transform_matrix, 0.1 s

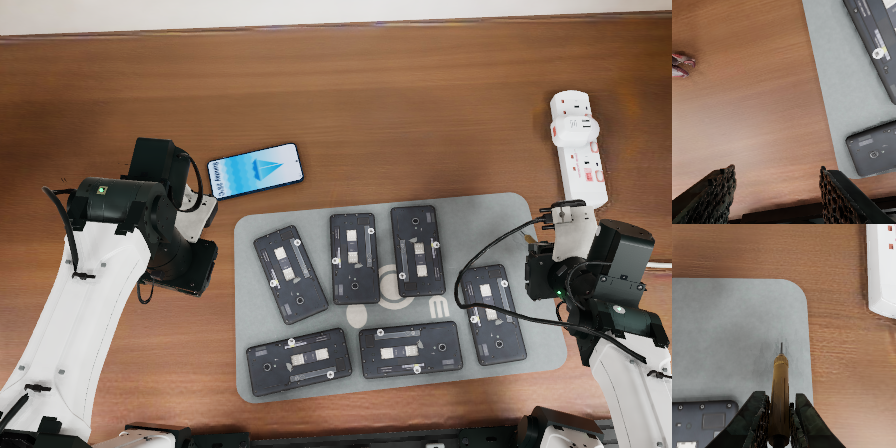R 279 -290 78, 63 5 -77, 7 -100 0, 10. L 238 221 142, -1 0 -100, -28 -96 0, 43. Camera 35 20 886, 34 0 -94, -3 -100 -1
right matrix: 0.769 0.073 0.635 0.279 0.056 -0.997 0.047 -0.290 0.637 -0.001 -0.771 0.078; gripper: 0.010
left matrix: 0.961 -0.276 -0.005 0.238 -0.276 -0.961 0.004 0.221 -0.006 -0.002 -1.000 0.142; gripper: 0.043

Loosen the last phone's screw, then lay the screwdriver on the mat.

right matrix: 0.809 0.073 0.583 0.267 0.056 -0.997 0.047 -0.290 0.585 -0.005 -0.811 0.060; gripper: 0.008
left matrix: 0.961 -0.277 -0.005 0.238 -0.277 -0.961 0.004 0.221 -0.006 -0.002 -1.000 0.142; gripper: 0.044
